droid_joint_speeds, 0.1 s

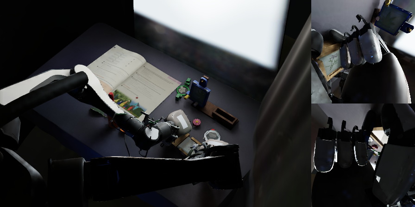R joints -60 -58 51 -115 -55 66, 376 -296 12, 2 21 -98, -99 11 0, 14, tips 22 88 73, 24 49 78, 9 71 10, 26 66 -2, 39 65 -17. L joints 30 -118 80 91 71 -16, 407 -108 12, -3 -20 -98, 98 -19 1, 14, tips 37 -83 74, 36 -39 78, 25 -66 19, 40 -65 2, 52 -63 -12. Camera -208 -462 1119, 51 36 -79, 58 -82 0

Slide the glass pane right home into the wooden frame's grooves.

[0.01, 0.00, -0.03, 0.02, -0.02, -0.03, 0.87, 0.000, 0.000, 0.000, 0.000, 0.000, 0.000, 0.000, 0.000, 0.000, 0.000, 0.000, 0.000, 0.000, 0.000, 0.000, -0.01, 0.01, -0.02, -0.01, 0.00, 0.00, 0.88, 0.000, 0.000, 0.000, 0.000, 0.000, 0.000, 0.000, 0.000, 0.000, 0.000, 0.000, 0.000, 0.000, 0.000, 0.000]
